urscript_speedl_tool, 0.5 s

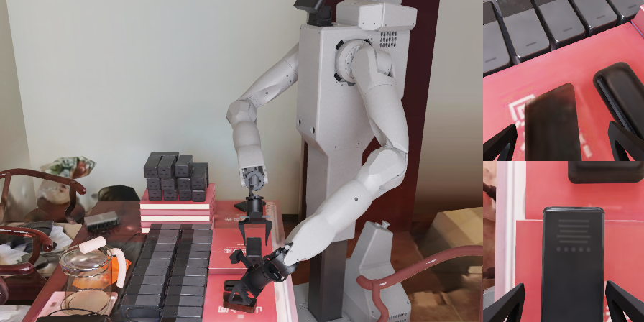R 48 863 1556, 2 90 -44, -100 2 -1, 68. L -12 909 1330, -63 71 32, 43 -2 90, 78. Camera 996, 0 34 94, 100 0 0

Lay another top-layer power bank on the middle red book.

speedl(in_tool([0.002, 0.033, -0.137, 0.00, 0.03, 0.01]), a=5) # right
rq_move(45) # right
speedl(in_tool([0.083, 0.002, -0.081, 0.00, 0.00, 0.00]), a=5) # left
rq_move(29) # left
